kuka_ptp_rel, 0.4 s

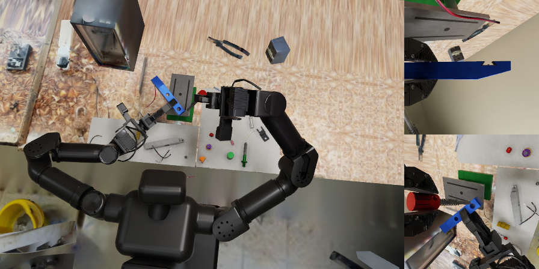R joints -113 -51 71 -95 -11 -48 80, 433 -84 355, 35 52 -78, -25 86 45, 29. L joints 90 110 68 -149 137 -42 5, 459 36 206, 74 -67 -3, -21 -29 93, 26. Camera -20 -146 1445, 28 3 -96, 13 -99 0

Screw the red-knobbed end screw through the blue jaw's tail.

R: PTP_REL {A1 1.37, A2 1.96, A3 -3.81, A4 -0.40, A5 3.90, A6 -3.90, A7 -0.15}
R: GRIP(0.0)
L: PTP_REL {A1 -1.54, A2 -2.30, A3 2.81, A4 3.45, A5 8.11, A6 7.77, A7 -5.02}
L: GRIP(0.0)
